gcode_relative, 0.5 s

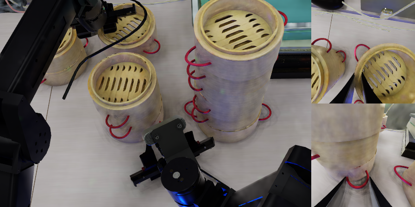R 337 70 24, 85 43 -29, 45 -89 1, 41. L 561 199 94, 42 7 -91, 20 -98 1, 13. Camera 1 0 725, 50 10 -86, 3 -100 -9

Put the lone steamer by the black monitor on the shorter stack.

T1 G91 G1 X0.0 Y0.0 Z0.0 A0.0 B0.0 C0.0 S31.0
T2 G91 G1 X-31.8 Y42.7 Z72.7 A0.2 B0.0 C4.9 S0.0
